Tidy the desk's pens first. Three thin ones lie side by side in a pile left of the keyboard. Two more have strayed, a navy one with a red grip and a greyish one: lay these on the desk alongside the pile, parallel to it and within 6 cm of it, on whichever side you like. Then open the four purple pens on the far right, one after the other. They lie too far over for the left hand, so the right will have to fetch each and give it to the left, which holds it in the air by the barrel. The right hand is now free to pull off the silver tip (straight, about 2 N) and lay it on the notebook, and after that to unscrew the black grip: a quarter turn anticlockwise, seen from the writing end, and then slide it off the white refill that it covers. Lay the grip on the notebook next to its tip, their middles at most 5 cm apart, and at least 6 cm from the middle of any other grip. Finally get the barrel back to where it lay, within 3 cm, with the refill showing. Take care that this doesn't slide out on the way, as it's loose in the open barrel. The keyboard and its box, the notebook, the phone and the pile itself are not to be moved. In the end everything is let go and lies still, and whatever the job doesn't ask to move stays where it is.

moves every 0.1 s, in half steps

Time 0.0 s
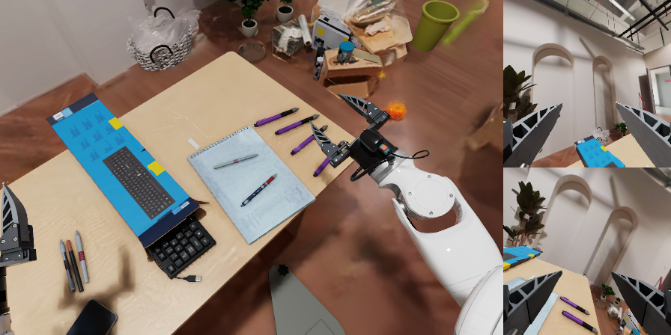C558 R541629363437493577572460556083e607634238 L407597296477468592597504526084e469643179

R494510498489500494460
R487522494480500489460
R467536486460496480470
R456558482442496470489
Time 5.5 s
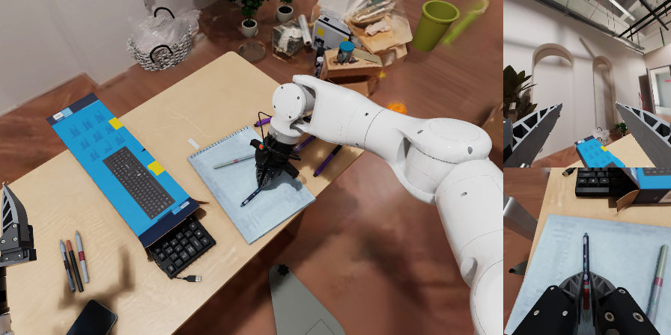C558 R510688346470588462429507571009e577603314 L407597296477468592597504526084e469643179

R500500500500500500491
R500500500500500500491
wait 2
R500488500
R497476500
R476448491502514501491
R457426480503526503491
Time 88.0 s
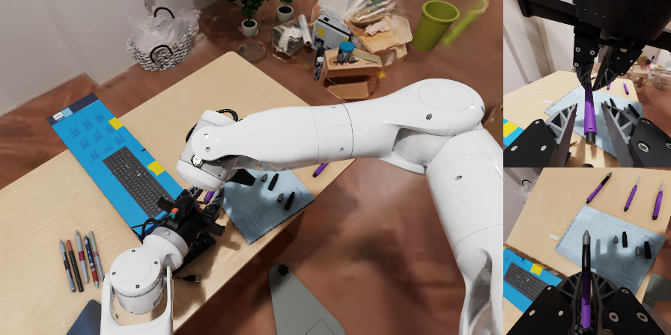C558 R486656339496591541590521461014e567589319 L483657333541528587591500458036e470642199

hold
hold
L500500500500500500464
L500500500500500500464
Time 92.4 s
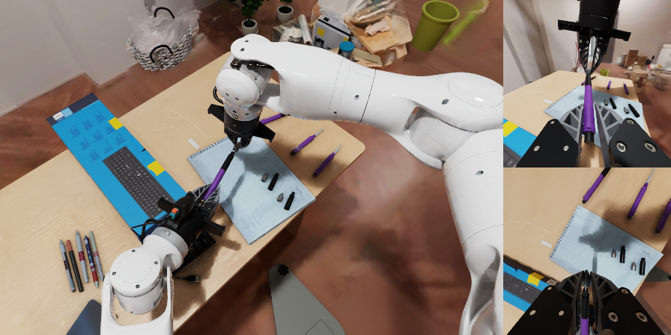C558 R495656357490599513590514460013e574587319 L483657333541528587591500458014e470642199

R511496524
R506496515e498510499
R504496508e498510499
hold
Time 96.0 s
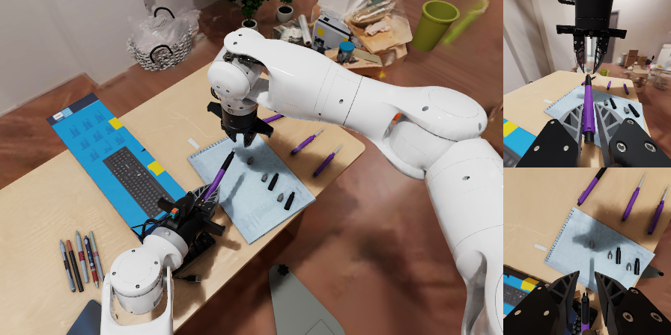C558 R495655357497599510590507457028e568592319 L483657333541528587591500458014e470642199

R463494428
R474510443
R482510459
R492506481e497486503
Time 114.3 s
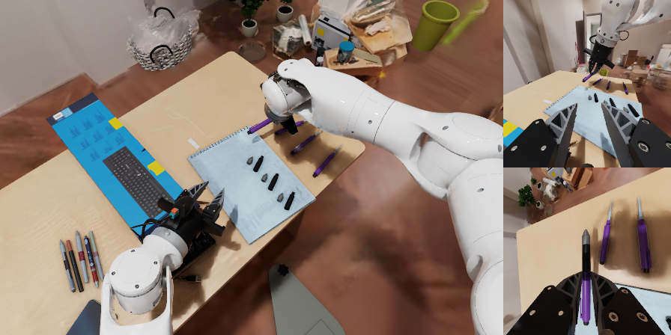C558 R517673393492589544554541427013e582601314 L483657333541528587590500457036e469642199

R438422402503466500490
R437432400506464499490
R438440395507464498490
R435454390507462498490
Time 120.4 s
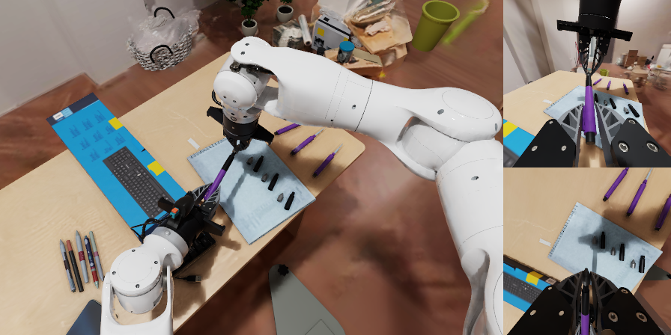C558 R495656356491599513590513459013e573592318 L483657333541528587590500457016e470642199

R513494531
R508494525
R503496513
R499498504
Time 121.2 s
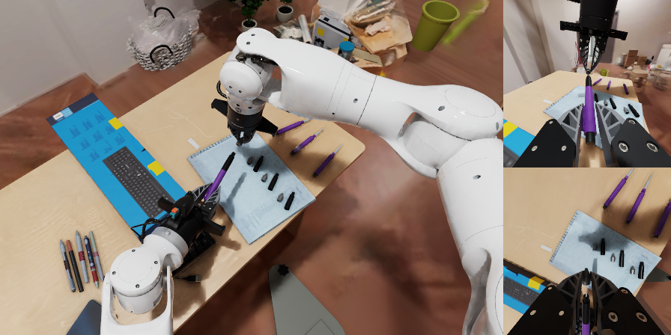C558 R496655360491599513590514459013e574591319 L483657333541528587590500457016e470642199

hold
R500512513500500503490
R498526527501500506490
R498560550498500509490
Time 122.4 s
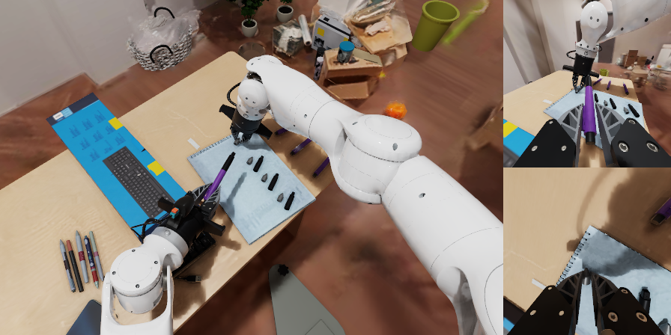C558 R492687383476597511587526459013e550601314 L483657333541528587590500457016e470642199

R497506497
R497502497500500500514
R497500497500500500509
R497500497500498500506
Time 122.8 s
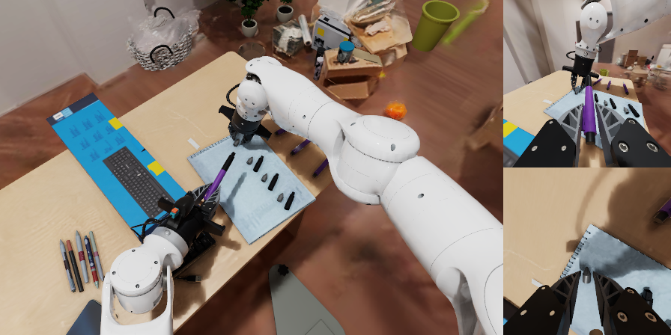C558 R492687382476596511587526459022e550601314 L483657333541528587590500457016e470642199

hold
hold
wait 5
R503488497500500500506
R507476495500500500506
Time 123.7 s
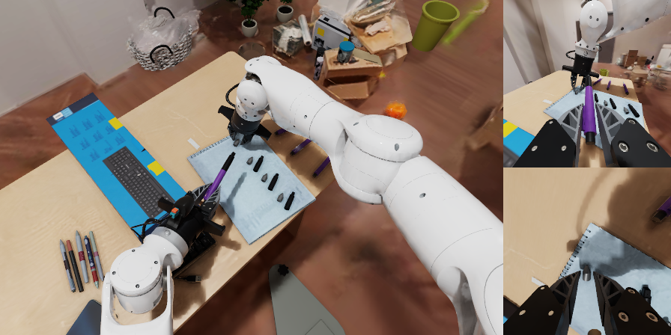C558 R492686382477597511588526459025e552601314 L483657333541528587590500457016e470642199

R514444480499500494500
R518418466499500489500
R510396446499498486500
R509388432500500482500
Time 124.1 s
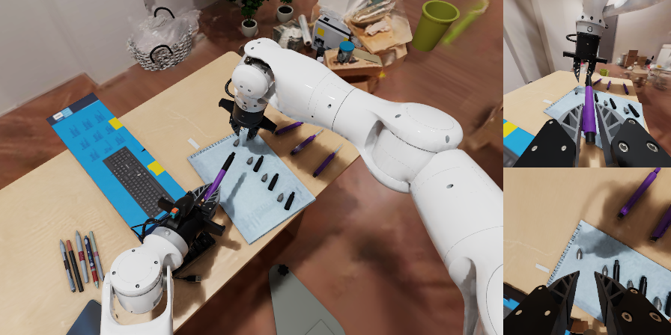C558 R497669373488599510589515458027e564598317 L483657333541528587590500457016e470642199

R499398419501498483500
R493412414501498486500
R480452414499498492500
R469484415
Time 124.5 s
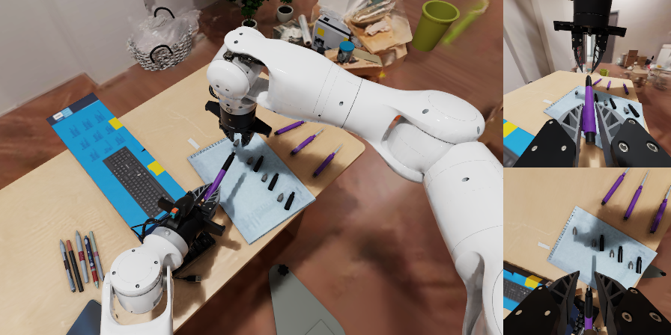C558 R493655356496599510590508458027e568593318 L483657333541528587590500457016e470642199

R478504433
R484508450
R492506472e499486504
R497506485e499480504
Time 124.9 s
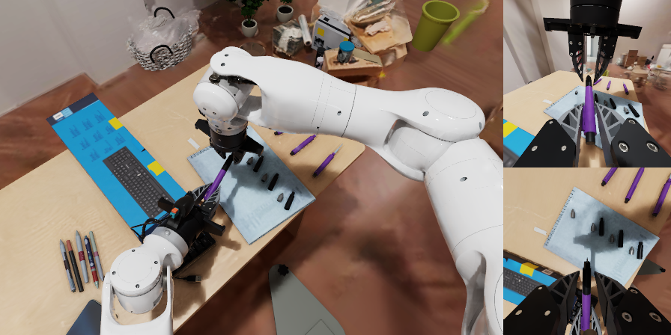C558 R490657347496599509591508458027e568593319 L483657333541528587590500457016e470642199

hold
hold
hold
hold
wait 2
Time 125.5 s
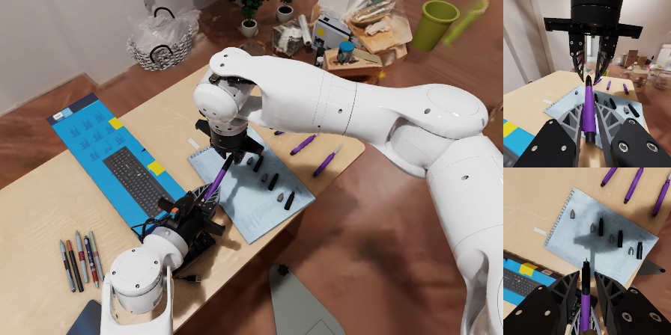C558 R490657347496599510591507458027e569591319 L483657333541528587590500457016e470642199

R500500500501500498473
R500500500501500498473
R498500499500500500486
R498500499500500500488
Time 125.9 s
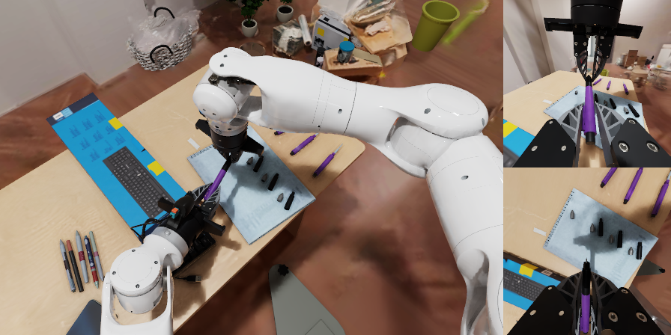C558 R490656347497599510591507458013e569591319 L483657333541528587590500457016e470642199

R498500499500500500488
R498500499500500500488
R498500499502500501490
R500500500502500504490
R497498500509498523490
R497498500518496538490
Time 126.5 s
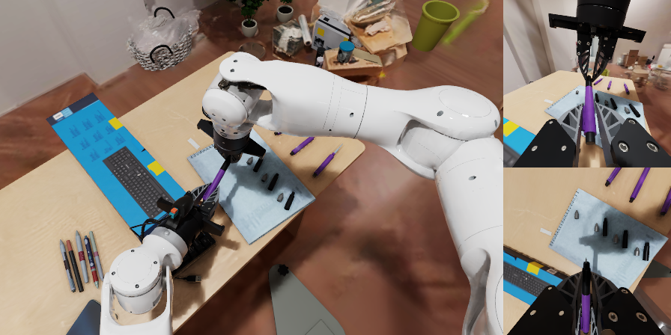C558 R490657347486598515589519460013e576592318 L483658333540528587591500458016e470642199

R503498500525496552490 L504500498
R501496498529494560490 L504500498
R504496498529494563490 L506498499
R504496498530494564490 L506500499
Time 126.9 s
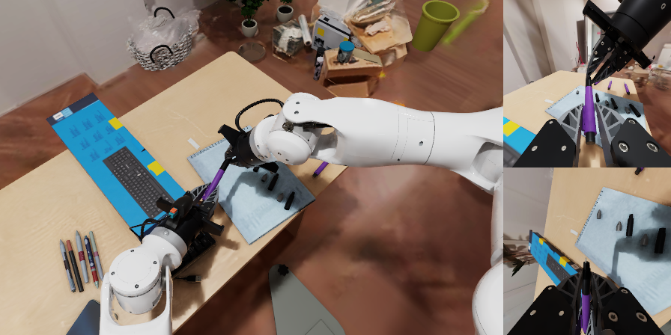C558 R489656347450581530576558469013e598592311 L482657333540528587591500458016e469642199

R507496498532494562490 L506500499
R508496496530496561490e560502459 L507502498
R508498496530496561490e534518468 L505504497
R505500497527494561490 L504504498
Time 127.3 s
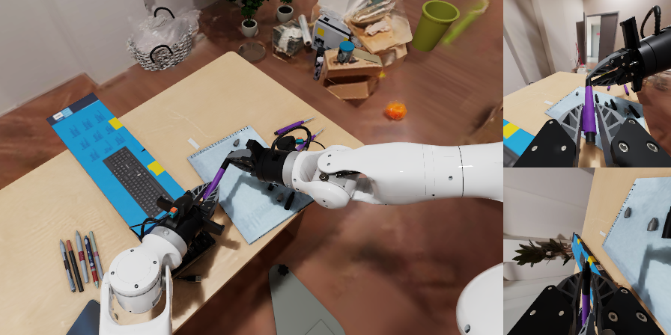C558 R489654347416535542535593492013e610595303 L483656333541527587591501458016e469642199

R505502497529494560490 L504506498
R504504498529494560490 L501506498
R503506497520496545490 L501506498
R501506498514498530490 L498506499
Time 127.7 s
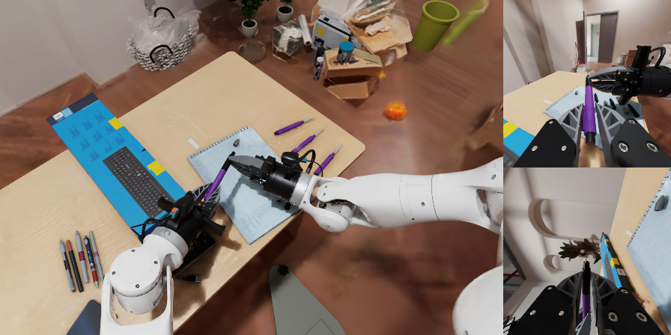C558 R489655347409494542498600509013e606606301 L483657333541528587590500457016e470642199

R501500498509498515490
hold
R500496500
R500496500
R500496500
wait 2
R503498503
R503498505
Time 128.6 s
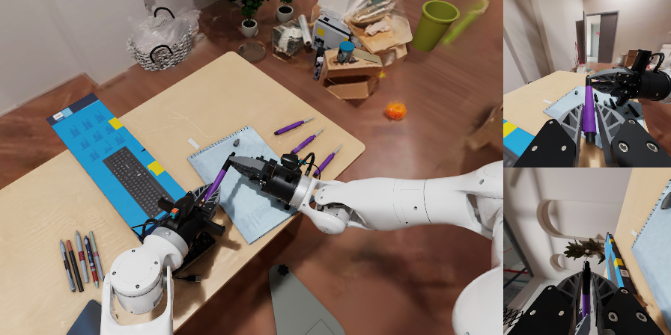C558 R489655347409490541494599511013e604609300 L483657333541528587590500457016e470642199

R509496518
R516496531
R525494552
R532492565
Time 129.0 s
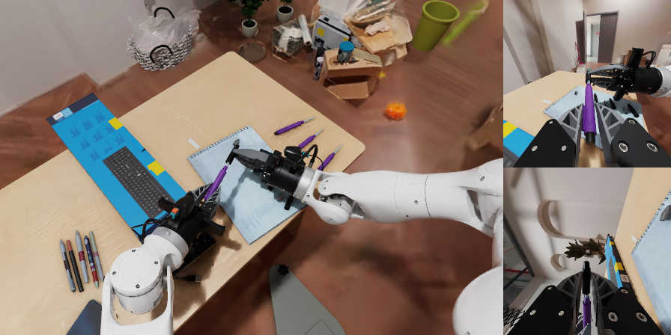C558 R492654353409489540493599511013e604608301 L483657333541528587590500457016e470642199

R528494557
R527496556
R520498539
R513500526
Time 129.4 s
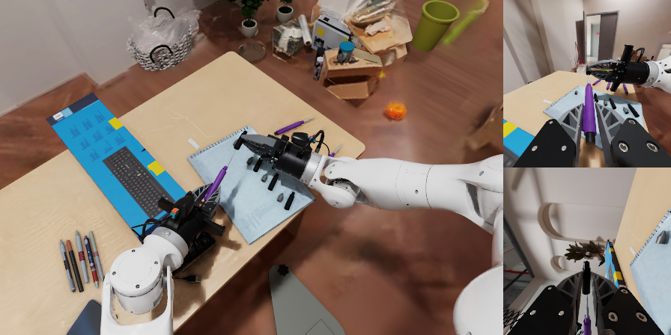C558 R496653361409489541494599512013e604607302 L483657333541528587590500457016e470642199

R507500511
R503500505
hold
hold
R501512511493502489490
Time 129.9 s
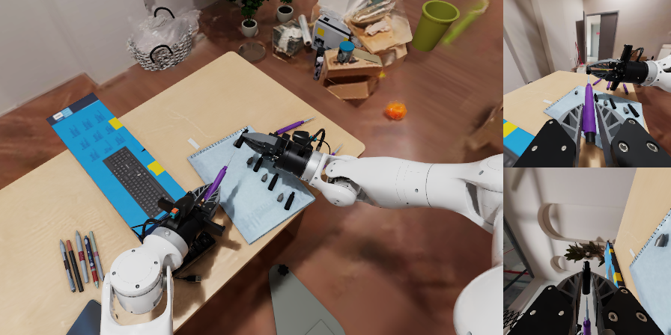C558 R497653363409491541495599511013e604606302 L483657333541528587590500457016e470642199

R502526520486502476490
R505542532474500453490
R505556541465500432490
R505548541461500424490
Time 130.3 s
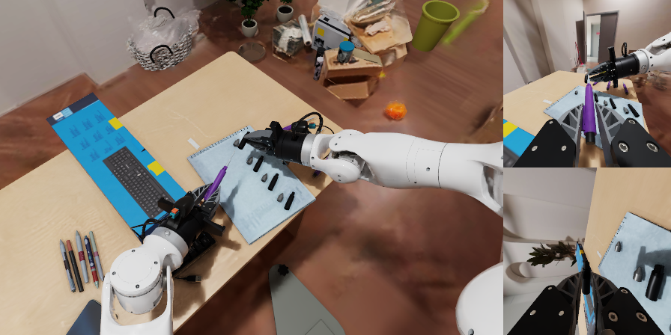C558 R498665369415536539535593489013e605600305 L483657333541528587590500457016e470642199

R499544536461502421490
R498546534459502417490
R496550533456504412490e369532550
R495554535456504412490e317536549
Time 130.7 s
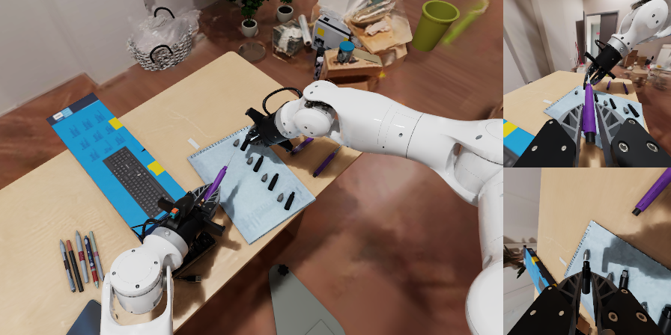C558 R499676375449583524576556468013e590600311 L483657333541528587590500457016e470642199

R493560533456506412490e257520538
R490552525468506435490e279502518
R494546513479506457490e310488495
R501530506491504480490
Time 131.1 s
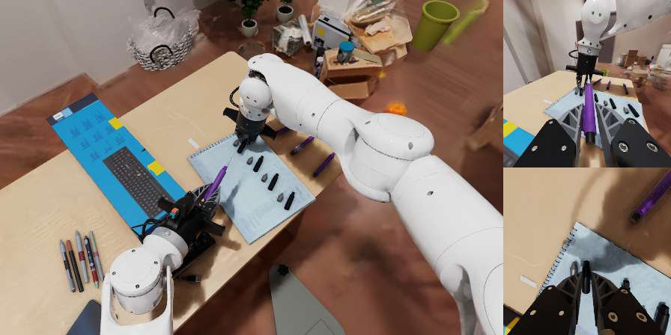C558 R497686379484598507589518459013e554601315 L483657333541528587590500457016e470642199

R507516504498504493490
R507508501500500497514
R501504498500498500509
R502502501500500500506
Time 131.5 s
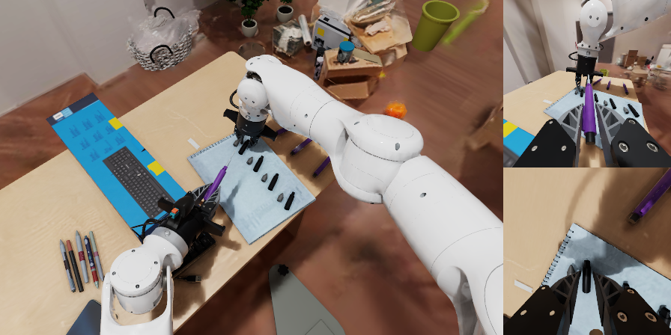C558 R498687379485599507589516458022e551601314 L483657333541528587590500457016e470642199

hold
hold
hold
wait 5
R503488497500500500506
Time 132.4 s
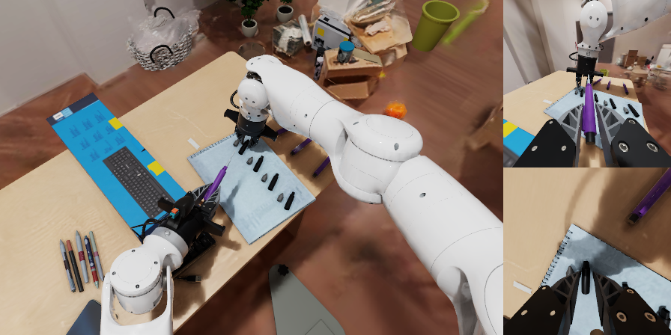C558 R498687379486599507589516458022e553601314 L483657333541528587590500457016e470642199

R504476495503500500506
R503442484512502505500
R501414470519502508500
R496390448530500514500
